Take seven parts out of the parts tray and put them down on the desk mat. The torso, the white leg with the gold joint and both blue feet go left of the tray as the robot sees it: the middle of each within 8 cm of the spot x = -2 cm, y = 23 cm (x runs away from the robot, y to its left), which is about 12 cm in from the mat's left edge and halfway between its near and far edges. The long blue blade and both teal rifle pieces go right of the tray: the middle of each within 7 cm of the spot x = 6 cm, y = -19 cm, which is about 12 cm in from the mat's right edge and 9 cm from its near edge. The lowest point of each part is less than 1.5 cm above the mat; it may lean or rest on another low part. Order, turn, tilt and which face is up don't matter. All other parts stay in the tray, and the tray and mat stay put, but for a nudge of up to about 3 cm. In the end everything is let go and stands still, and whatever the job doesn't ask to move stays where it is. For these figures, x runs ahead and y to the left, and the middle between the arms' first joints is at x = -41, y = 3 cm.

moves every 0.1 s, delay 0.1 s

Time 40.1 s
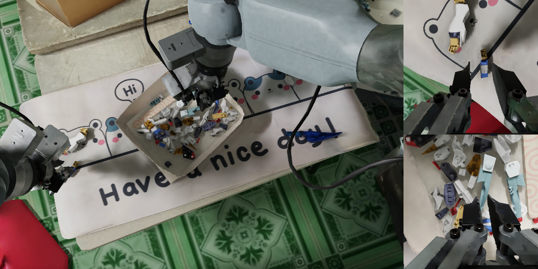C573 R499735336490598485454508588010e570617298 L436733307517594529581504442022e369596257

R517463499e526486494 L502459498e486492463
R511478498 L503476499e491498476
R502492499 L503493499
R499499497 L501500498
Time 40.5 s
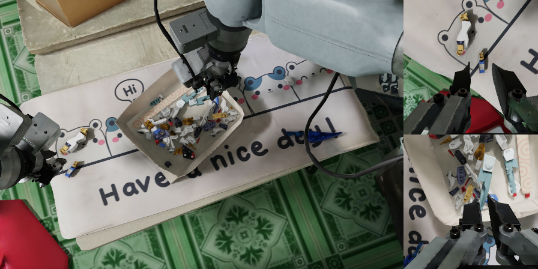C573 R504724336490598486454508589010e576612297 L436721307517594530581504442022e364592247

hold
hold
hold
hold
hold
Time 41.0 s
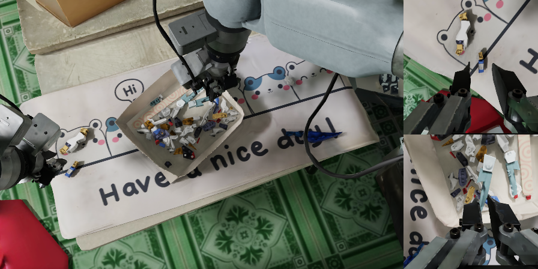C573 R504724336490598486454508588010e577612297 L437721307517594530581503442022e365592248

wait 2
R513500499500501500491 L514500506500496499500
R526499499 L527499512500492497500
R531499500500502499491 L531498514500494497500
R531499500500503499491 L530499514500494498500
R531499499 L531499517501492498500
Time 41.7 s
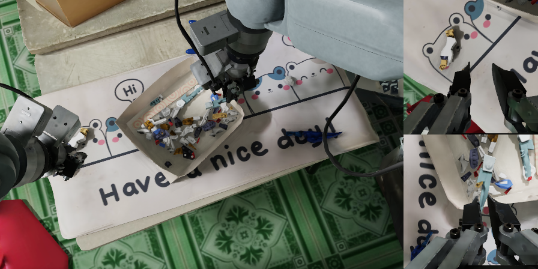C573 R513723335490598485456509589010e584611294 L447721310518594530587499450022e370592258

R531499500500502500491 L530499515501493498500
R531499499e525501488 L529499515500493498500e515511526
R532499499500502500491e526502486 L531499517500492497500e516514525
R528498498 L531498517501492497500
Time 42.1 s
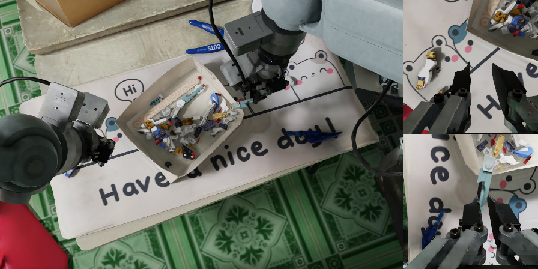C573 R526723334490598486458509590010e592610290 L459720316518593532592496461022e377595270

R528498498500502500491 L530499516501493498500
R531499498500502500491 L531499516501492498500
R531499499500502500491 L530499516501492497500
R531501499500502500491 L531498516500493497500e518517519
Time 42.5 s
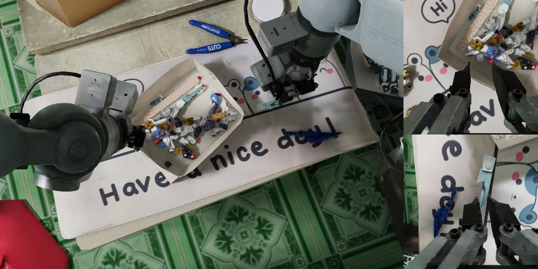C573 R537722333489598486460509591010e601609284 L472720321517592535596492472022e386599280

R531502499501502500491 L531499517500492498500e519519519
R530503499 L531498516501492497500
R525506499500502500491 L531499515500492497500
R521510500 L531501517500492497500
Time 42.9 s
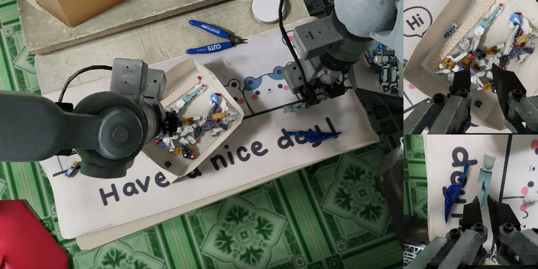C573 R549723332488598486462508592010e607609279 L485719327517591537598488484022e395605288

R520512500500502500491 L530500517501492497500
R516516499 L527505517500492498500e521524513
R512518500500502499491 L526509517500493498500e520528511
R510518500 L522510516500493498500
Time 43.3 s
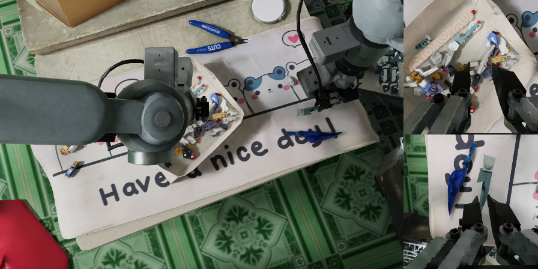C573 R555728332488598487464508593010e610610277 L497720333516591538599484494022e404611294

R507512500e502510498 L513505511500495499500
R503512500e501511498 L507506508501497499500
R500513501500502501491 L504509507e503516500
R501514501 L505510505500498499500e503517500
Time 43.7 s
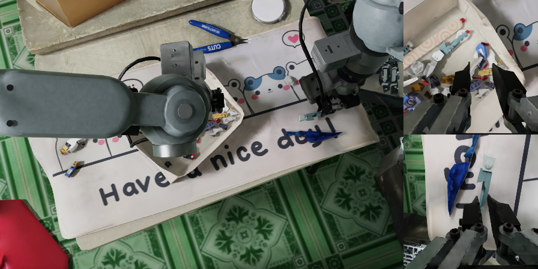C573 R557733331489598486465509593010e610614277 L502723337516590540598483500022e409616296

R501511501 L503508504
R499509501 L503505504
R500508502 L503504503
R500507501 L503504503
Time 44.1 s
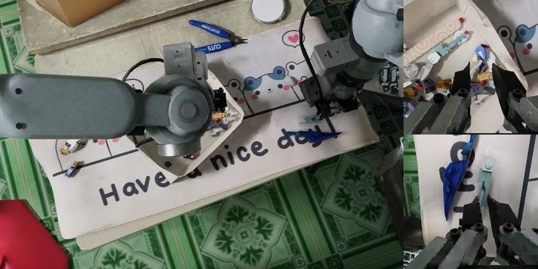C573 R558737331488598486466509594010e609616277 L503726338516590540598482502022e410621296

R500506501 L503504503500499500500
R500506501 L503504503e502510500
R500507501 L503504502e501510499
R501505501 L501503501
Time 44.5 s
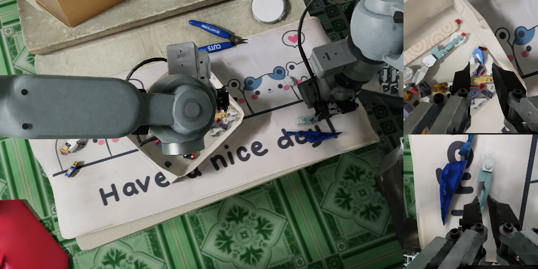C573 R557739332488598487466509594010e609618278 L504727339516590540598482502022e411622296

R501502500
hold
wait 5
R500501501500500500514 L501507506
R500501501500500500514 L502513511
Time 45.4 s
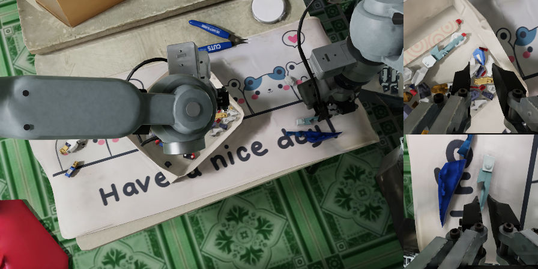C573 R558740332488598487466508594010e608618278 L504728340516590540598482503022e411624296

R500500500500500500511 L501515512
L499510507
L499509503
L502509502
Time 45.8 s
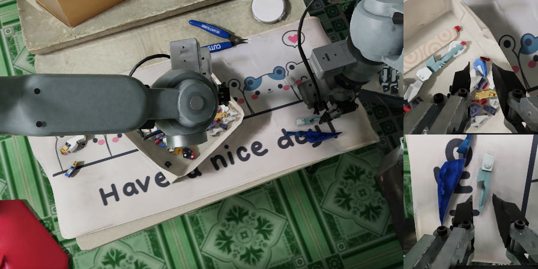C573 R558740332488598487466509594021e608618278 L505733343515590540598482503022e413626296

L502510501
L501508501
L500507500e500509498
L500505500e499508498
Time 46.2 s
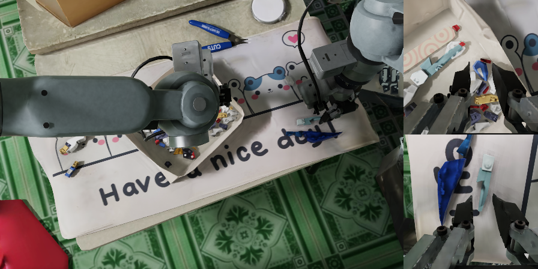C573 R558740332488598487466508594021e608618278 L506736344516590540598482503022e414628296

L500505500
L499504502
L500505501
L502503501
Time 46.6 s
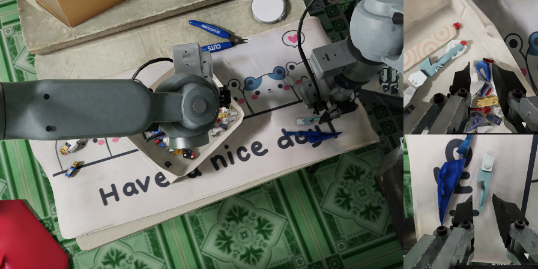C573 R558740332488598487466508594021e608618278 L506738344515590540598482503022e414630296

L501502500
hold
hold
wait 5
L500500500500499500477
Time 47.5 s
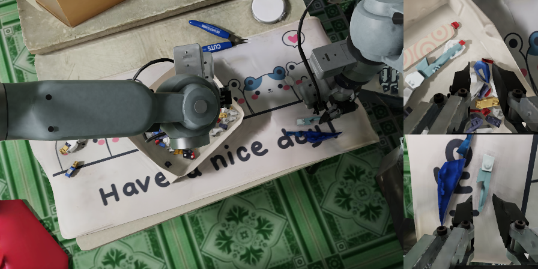C573 R558740332488598487466508594021e608618278 L506739344516590540598482503022e415631296

L500500500500499500477
L500500500500500500486
L500499500500500500485
L500500500500500500485
R500496500 L500495500
R500491500 L500491500
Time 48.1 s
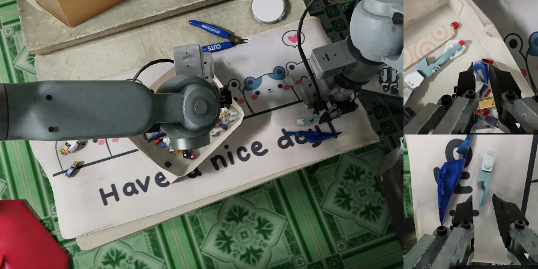C573 R557740332488598487466508594021e609618278 L506738344516590540598482503015e415630296

R501478501 L500479500
R501466502 L499469501
R500458503 L494463497
R498454502 L486463490e475489490
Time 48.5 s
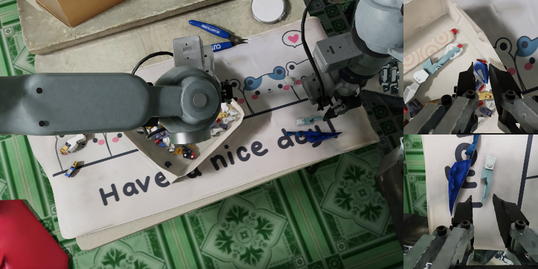C573 R558731331488598486466509594021e610614276 L506730344515590540598482503015e413627296

R499471502 L490479491e482497492
R499489503e504501497 L500493496
R500499500e502505498 L501499498
hold
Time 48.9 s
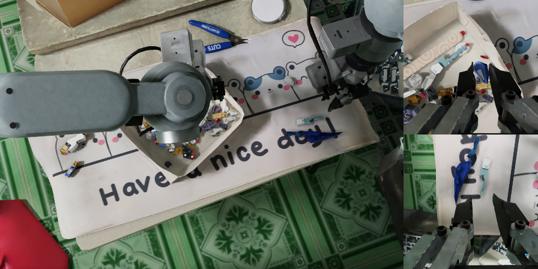C573 R558722332488598487466509594021e612610274 L502723342515590541598482504015e407624294

hold
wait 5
R488500502501498501500 L488499491
R475499504501496502500 L476499482
R468498504501495503500 L472500479
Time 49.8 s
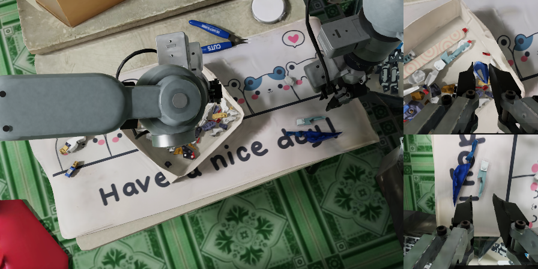C573 R555722332488598487465508593021e612611275 L499722339516590541598481503015e404624292

R467498504501495503500 L474500477
R468499504501495503500 L473498477500502500490e469502477
R467499504501495503500 L473499477e470503476
R468498505501495503500 L474500476
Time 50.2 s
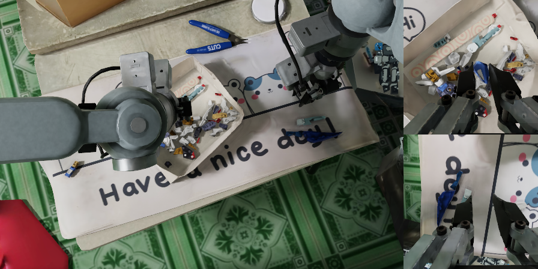C573 R543721334485598487458505591021e607612280 L487722332516590541598482502015e392623285

R467498505501495503500 L474499476
R468498505501495503500 L474500477
R468499504501495503500 L474499477499501499490
R468499505501495503500 L474499476e473500467
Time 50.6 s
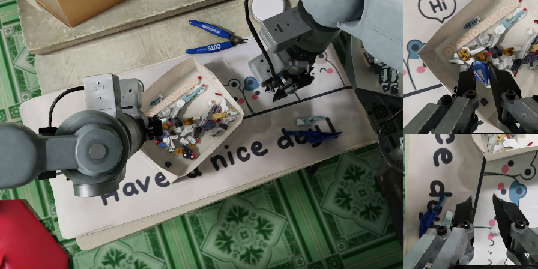C573 R530720336482598488452502588021e600613284 L475721323516590540598482502015e381622275

R468498504501495502500 L474499478500501500490e475501466
R468498505502495502500 L475499477
R467498505502495503500 L474499477
R469499504501495503500 L474500476
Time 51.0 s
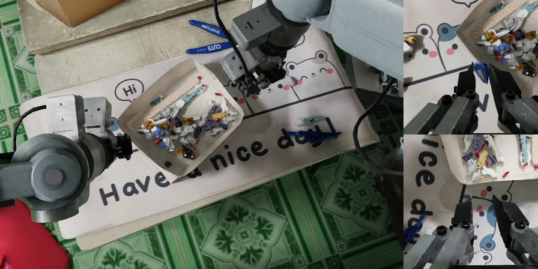C573 R519720338480597488446499584021e594614289 L465720316516590540598482501015e371621263

R468500504501495503500 L475504477499501500490
R465501505501494503500 L474508477
R469502504501495503500e480511508 L477509480e487499464
R470507503501495503500e481514506 L482517483499501500490e492503474
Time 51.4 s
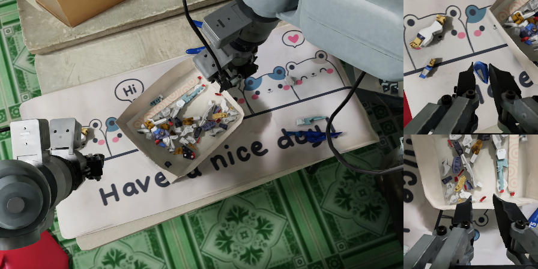C573 R505720341477597488439495579021e586616293 L452722307516590540598482500015e363618248

R471511501501495503500 L487521489
R477509500500496502500 L489519492
R487508500 L493518495
R493508501 L497518498
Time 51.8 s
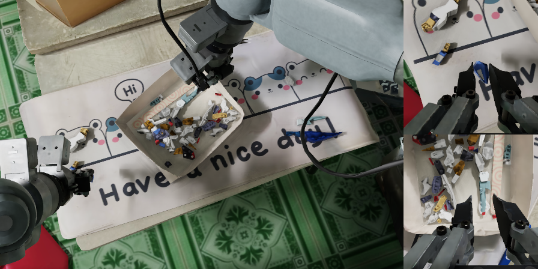C573 R496723341475596487435493576021e579620295 L448729303517590539598482499015e361619242

R495508500 L499517499
R495506499501499501500 L500514499
R496505499 L499512499
R497505498 L499510499
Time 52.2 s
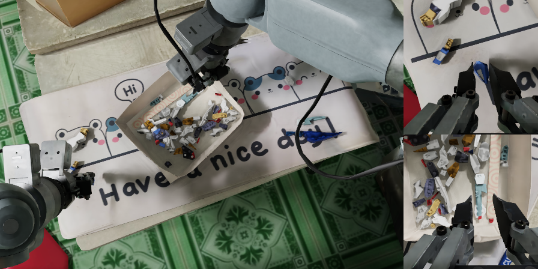C573 R494726342474596488435492576021e578622296 L447734303517590539598482499015e362621243

R498504499 L500508500
R497504499 L500507500
R497504499 L500508499
R497504499 L500508499
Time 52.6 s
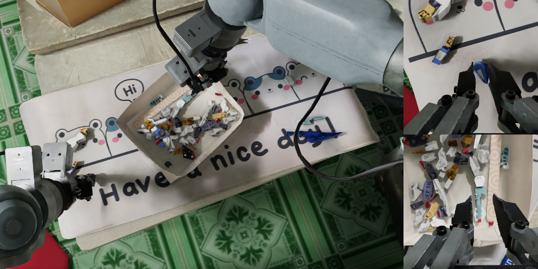C573 R493727341474596488435491575021e577623296 L447737303517590539598482500015e362622244

R498503499 L500506499
R499502499e500506499 L500504500e500503497
R499502499e500506499 L500502500
R498500499
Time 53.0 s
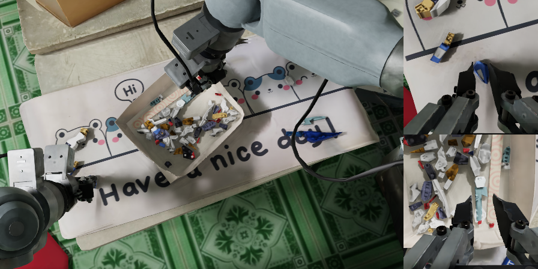C573 R493728341474596488434492575021e577624296 L447739302517590539598482499015e362623245

hold
hold
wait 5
R497509498 L500500500500501500521
R494516497 L500500500500501500521
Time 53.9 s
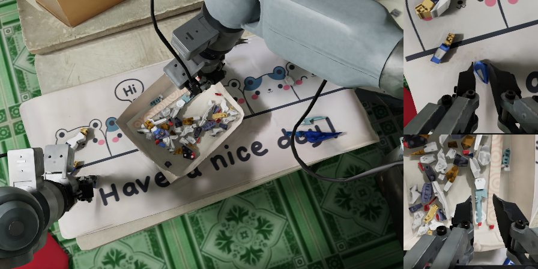C573 R493728341474596488435491575021e576625296 L447739302517590539598482499016e362623244

R493518495 L500500500500500499517
R496511496 L501500500500500499506
R498509498
R497510499
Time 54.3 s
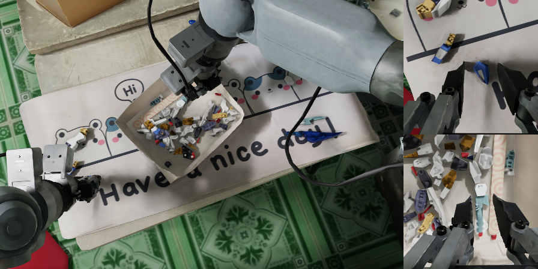C573 R491733340474596488435492575021e575627296 L447739302518590539598481499034e362623244

R497511498
R498509498e497511498
R499508499e498510498
R497505498
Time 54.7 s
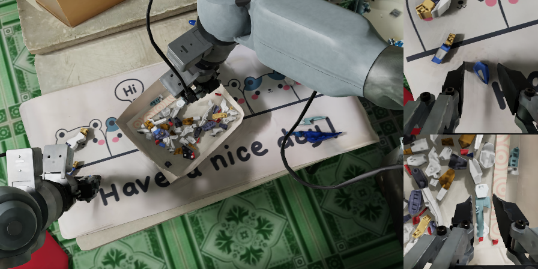C573 R491737340474596488434492575021e574630295 L447739302518590539598481499034e362623244

R497504499
R496505498
R497506498
R498504499
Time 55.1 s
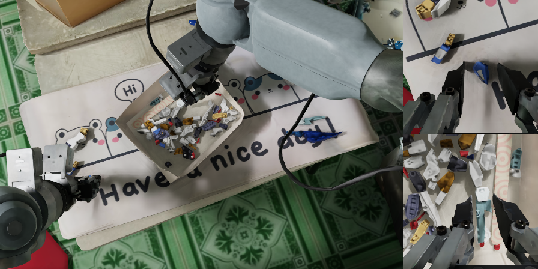C573 R490739340474596488435492575021e573632295 L447739302518590539598481499034e362623244

R498502499
R498501499
R499501499
R499501499
R499501499
R499501499
R499501499
R499501499
R499501499
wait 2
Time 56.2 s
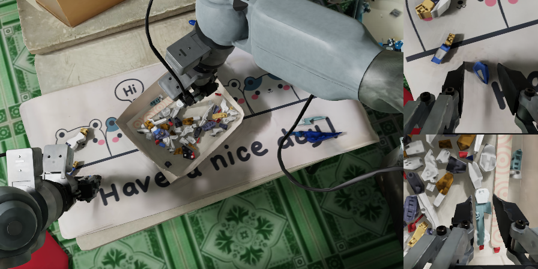C573 R490739340474596488435491575021e573632295 L447739302518590539598481499034e362623244

hold
hold
R500500500500499500479
R500500500500499500479
R500500500500500500486
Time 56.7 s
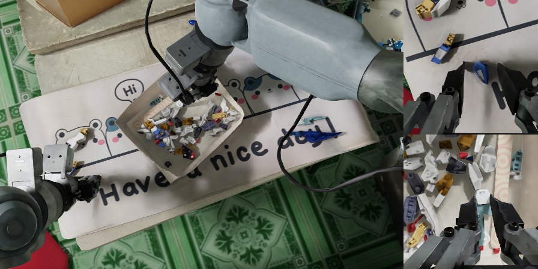C573 R489739340474596488434491575014e573632295 L447739302518590539598481499034e362623244

R500500500500500500487
R501500500500500500487
hold
R500496500 L500496500
R500491500 L500491500
R500479500 L500478500
R501469501 L499468501
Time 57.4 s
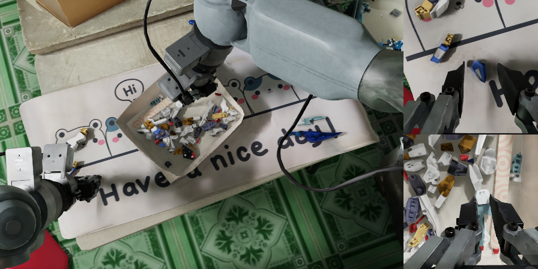C573 R489738339474596487434492574014e573631295 L447737302518591538598481499034e362622243

R508462502 L501460501
R517461501 L501457501
R513476502e517493496 L501473501
R503491501e506501498 L501490501
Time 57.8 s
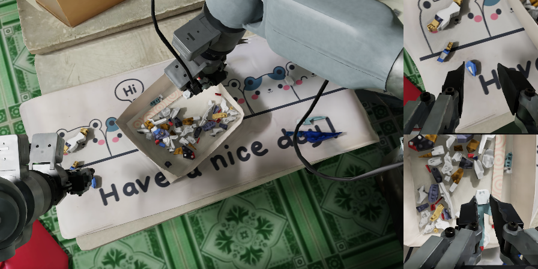C573 R494725340474596488434492575014e579625295 L447723302518591539598481499034e359617237

R498499497
hold
hold
hold
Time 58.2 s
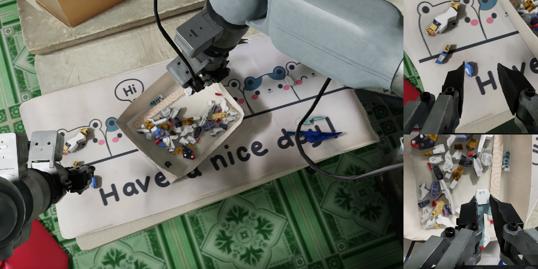C573 R494723340474596488434491574014e580625294 L447721302518590539598481499034e359617236

hold
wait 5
R515499501500503500490 L508499505499496501500
R530498501500505500490 L517498510497492502500
R536499502500506500490 L524497513497493502500
